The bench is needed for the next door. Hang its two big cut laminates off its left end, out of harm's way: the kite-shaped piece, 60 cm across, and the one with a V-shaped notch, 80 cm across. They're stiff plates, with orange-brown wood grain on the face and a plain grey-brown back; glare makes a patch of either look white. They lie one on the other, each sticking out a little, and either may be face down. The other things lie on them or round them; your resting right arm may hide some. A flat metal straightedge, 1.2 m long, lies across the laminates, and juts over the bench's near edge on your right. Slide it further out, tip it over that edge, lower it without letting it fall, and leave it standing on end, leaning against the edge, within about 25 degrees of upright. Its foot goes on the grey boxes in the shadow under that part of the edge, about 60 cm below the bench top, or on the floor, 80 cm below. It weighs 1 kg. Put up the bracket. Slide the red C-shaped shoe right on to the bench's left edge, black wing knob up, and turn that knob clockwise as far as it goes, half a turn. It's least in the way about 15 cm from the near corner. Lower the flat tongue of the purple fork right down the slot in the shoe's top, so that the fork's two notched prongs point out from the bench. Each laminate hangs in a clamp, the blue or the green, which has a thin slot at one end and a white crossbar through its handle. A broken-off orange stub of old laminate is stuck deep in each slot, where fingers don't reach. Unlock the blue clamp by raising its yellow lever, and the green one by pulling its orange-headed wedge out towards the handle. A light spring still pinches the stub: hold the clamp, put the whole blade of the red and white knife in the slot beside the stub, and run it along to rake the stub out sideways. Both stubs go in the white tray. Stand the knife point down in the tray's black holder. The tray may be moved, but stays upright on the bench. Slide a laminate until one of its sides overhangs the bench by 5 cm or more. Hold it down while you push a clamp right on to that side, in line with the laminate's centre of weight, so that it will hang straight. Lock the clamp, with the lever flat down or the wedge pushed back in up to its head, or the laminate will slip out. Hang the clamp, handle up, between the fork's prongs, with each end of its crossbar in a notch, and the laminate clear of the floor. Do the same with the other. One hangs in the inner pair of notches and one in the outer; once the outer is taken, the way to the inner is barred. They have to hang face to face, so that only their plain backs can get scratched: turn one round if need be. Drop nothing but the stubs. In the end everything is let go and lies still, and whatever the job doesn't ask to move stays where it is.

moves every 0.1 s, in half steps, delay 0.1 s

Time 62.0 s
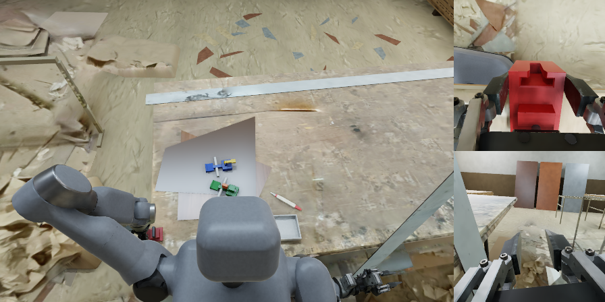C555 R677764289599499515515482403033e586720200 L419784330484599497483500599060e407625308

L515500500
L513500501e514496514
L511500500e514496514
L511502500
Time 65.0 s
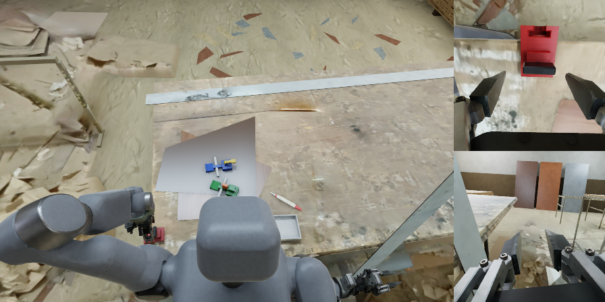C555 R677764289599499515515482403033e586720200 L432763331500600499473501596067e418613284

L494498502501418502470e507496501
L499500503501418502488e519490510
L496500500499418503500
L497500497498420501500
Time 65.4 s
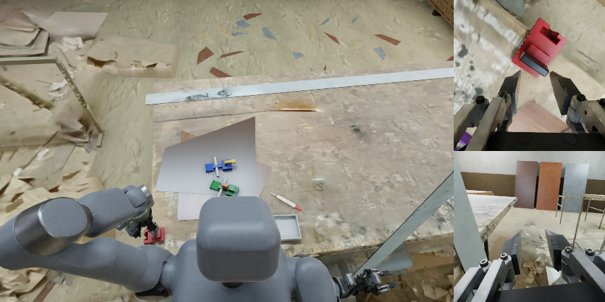C555 R677764289599499515515482403033e586720200 L432763332500600499421501561037e422611284

L497500499500420500500e560476528
L494500500501418502500e577472536
L488502496498418505500
L494502496499420503500
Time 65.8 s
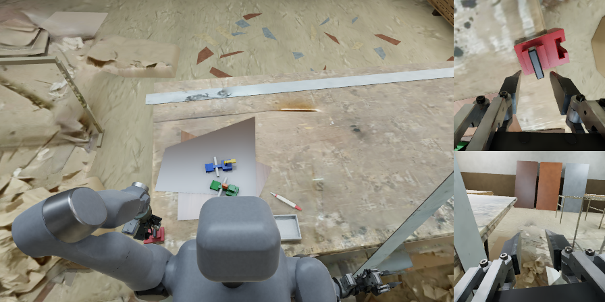C555 R677764289599499515515482403033e586720200 L432762333501600499400501504037e431608288

L495500498499420503500e527494515
L494500496498418501500e509498507
L498500501500420500500
L493500503501418502500
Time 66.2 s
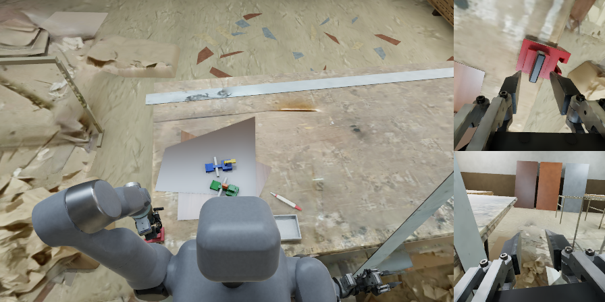C555 R677764289599499515515482403033e586720200 L433763332502600499417501445037e437607291

L490500502499418503500e491502499
L489500500499418503500e459506484
L501498508502420499500
L498498505501418502500
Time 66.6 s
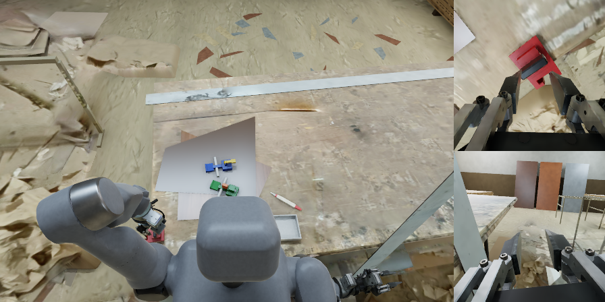C555 R677764289599499515515482403033e586720200 L432763332502600500465500406037e436607292

L493498505501418502500e460508481
L493498503501418502500e434512470
L503498507502418499500
L499498507501420502500
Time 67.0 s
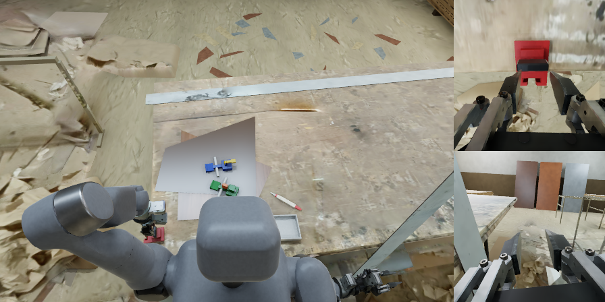C555 R677764289599499515515482403033e586720200 L432763332501600500528500404037e431608289

L496498506501420502500e466510485
L493498505501418502500e463510482
L499498507502418499500
L494498507501420502500
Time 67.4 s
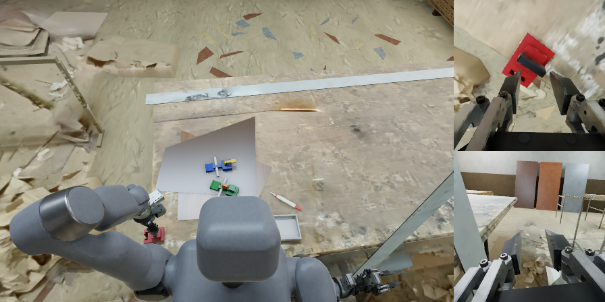C555 R677764289599499515515482403033e586720200 L432763332501600500579499438037e428609288

L491498504501420502500
L492500501501418502500
L491500499499416503500
L492500497497418503500
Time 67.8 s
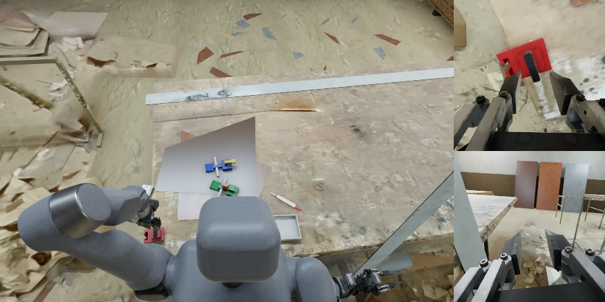C555 R677764289599499515515482403033e586720200 L432763333501600502600499496037e432608290

L490500497499456503500
L489500500499492503500e490502496
L494500500e482504492
L500498504
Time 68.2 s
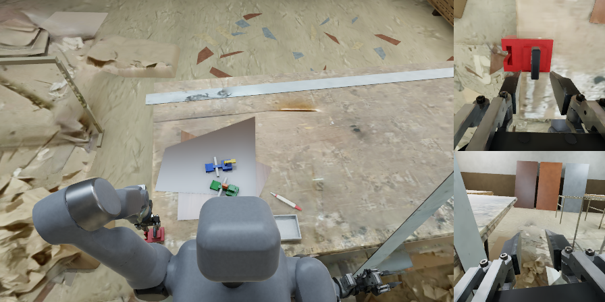C555 R677764289599499515515482403033e586720200 L431763332500600500599500516037e435607292

L498498505
L497498503
L497498503
L495500504
L494500502
L494498502
L494498502
L496498501
L496500501
L496500501
L496516501
L494528502
L497530499
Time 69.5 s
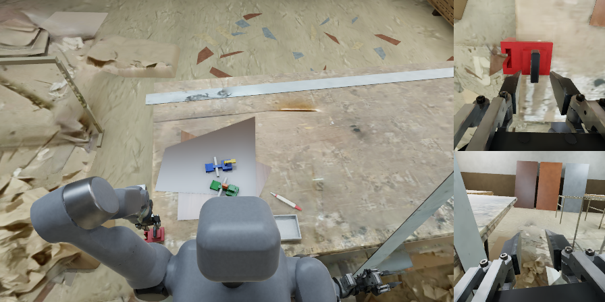C555 R677764289599499515515482403033e586720200 L431765332500600501599500516037e433608294

L497518499e465512510
L498514501e462512502
L500514504
L497516503
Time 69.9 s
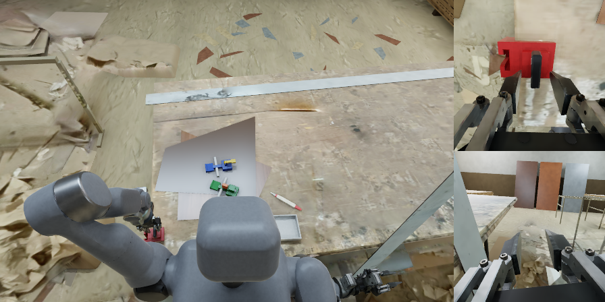C555 R677764289599499515515482403033e586720200 L431769332500600500599500516037e428611297

L496514501
L496514501
L497514503e478512509
L497510503e475510503
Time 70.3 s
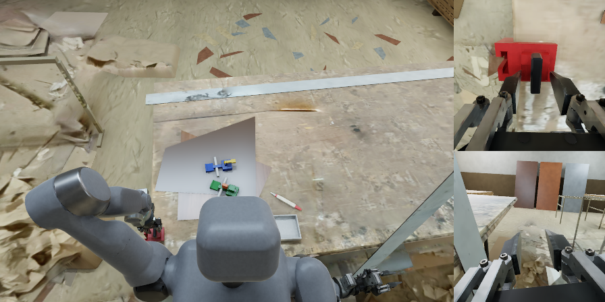C555 R677764289599499515515482403033e586720200 L431772332500600500599500516037e425612300

L498504505503500501463
L495500504503500501463
L497500499501500502474
L497500499498500501489
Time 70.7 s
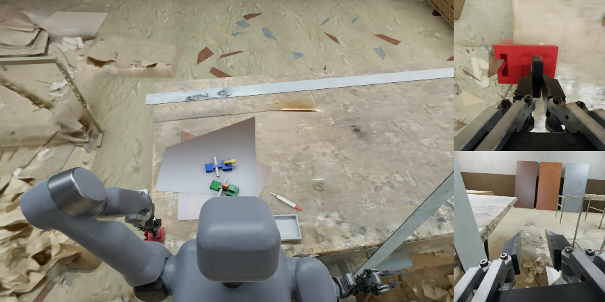C555 R677764289599499515515482403033e586720200 L431773332500600501599500516012e423613300

L497500499498500501489
L496500501500500500489
hold
hold
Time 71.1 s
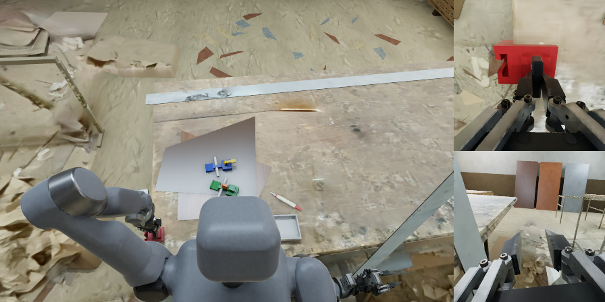C555 R677764289599499515515482403033e586720200 L431773332500600501599500516012e423613300

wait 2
L501500502
L505500502
L505500502501534502490
L504500500500568500490
L504500500499576498490e469510487
L504500500499574498490e474510489
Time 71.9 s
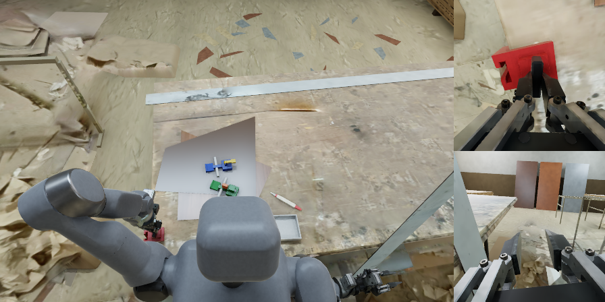C555 R677764289599499515515482403033e586720200 L431773333499600501597501476012e421614300

L503500501500574500490
L503500501500576500490
L504500500500578500490
L503500501499576498490
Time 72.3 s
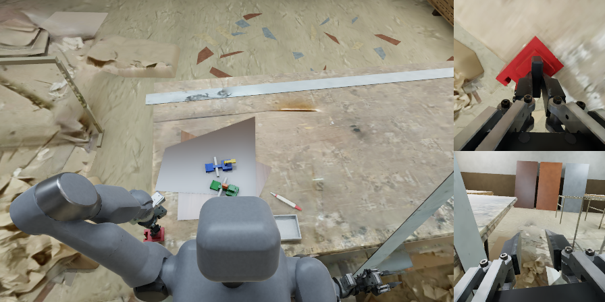C555 R677764289599499515515482403033e586720200 L431773333500600501568501426012e418615298

L503500501499576498490
L503500501500576500490
L503500501500576500490
L503502501500576500490e495502498
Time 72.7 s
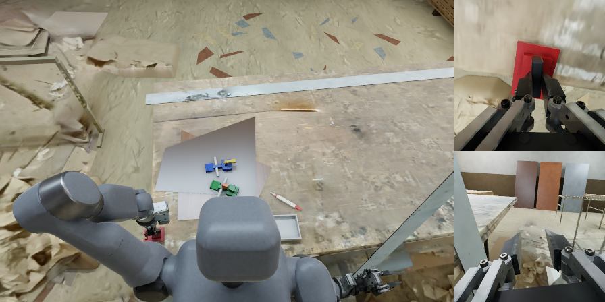C555 R677764289599499515515482403033e586720200 L432773333500600500516500401012e419615299

L503502501499576498490e487504494
L503502501501576497490
L503500501501576497490
L503500501500576500490
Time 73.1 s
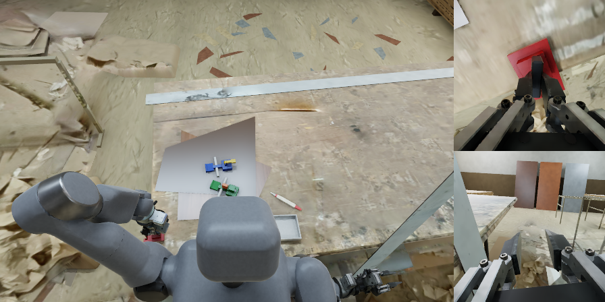C555 R677764289599499515515482403033e586720200 L432772333501600500458500409012e419615298

L503502501500576500490
L503502503500576500490e478508489
L503502503501576497490e468512485
L503502503501576497490
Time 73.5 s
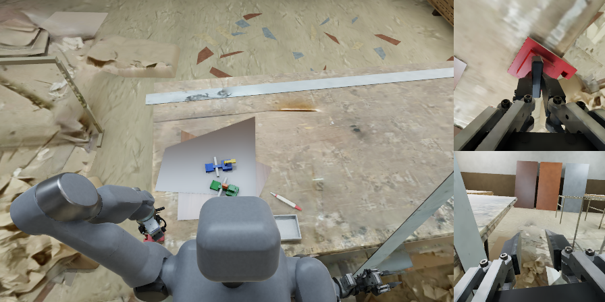C555 R677764289599499515515482403033e586720200 L432773332500600499414499448012e417615297

L503502503501574497490
L503502503501574497490
L503500503501542497490
L505500502501508497490
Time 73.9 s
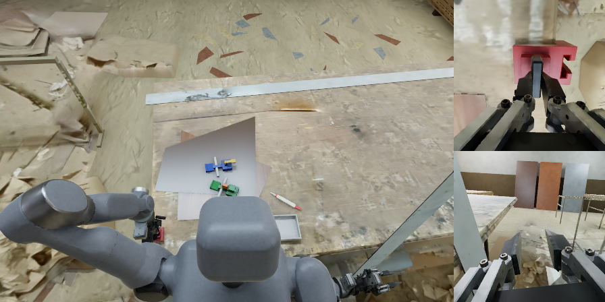C555 R677764289599499515515482403033e586720200 L431773332499600499400499493012e413617295

L508500503
L508500503
L508500503e490506497
L508500503e490506497
L508500503
